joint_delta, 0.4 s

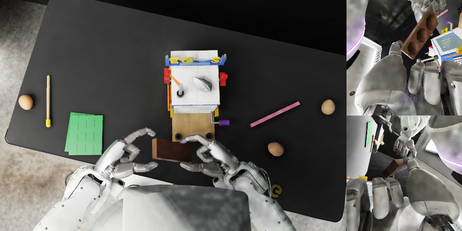R joints 13 -42 42 93 -83 1 28, 265 19 147, -27 96 -5, -95 -25 20, 51, tips -51 -66 200, -50 -131 201, -24 -78 96, -5 -82 91, 16 -87 80. L joints -28 -27 76 112 -88 -8 27, 253 109 208, 30 -95 -8, 93 31 -21, 72, tips -54 55 200, -54 140 200, -25 77 99, -5 79 94, 14 83 85. Camera 245 48 1012, 15 4 -99, 24 -97 0

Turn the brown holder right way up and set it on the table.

R500500500500500500500479i500500500 L510508489498491496492502t500501500
